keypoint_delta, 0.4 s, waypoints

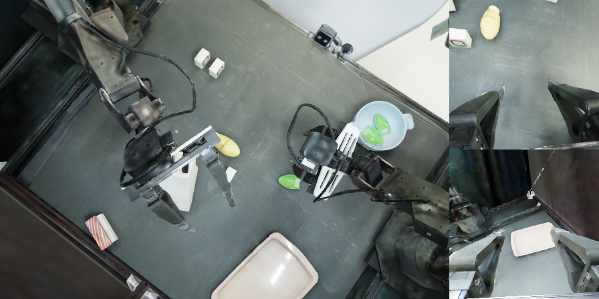R -20 467 -25, 56 20 -80, -83 14 -55, 62. L 167 669 103, -51 76 41, 43 -19 88, 62. Camera 763, 0 99 15, 100 0 0

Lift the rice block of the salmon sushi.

R434449454454525457437489487 L494471485516546445545526441
